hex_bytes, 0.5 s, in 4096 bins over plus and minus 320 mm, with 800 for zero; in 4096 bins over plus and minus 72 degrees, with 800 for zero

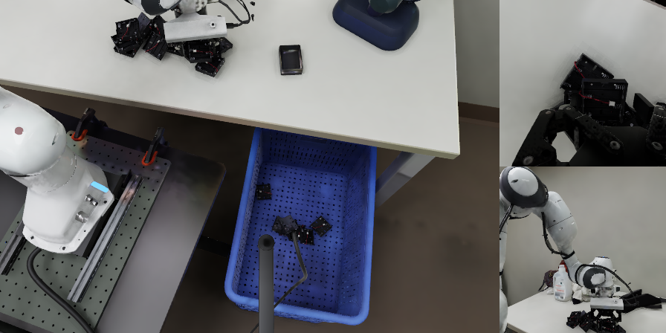R -137 771 652, 0 100 0, -99 0 -14, 79. Camera 831, 0 92 39, 100 0 0

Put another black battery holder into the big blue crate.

8037FC8018008008001E4
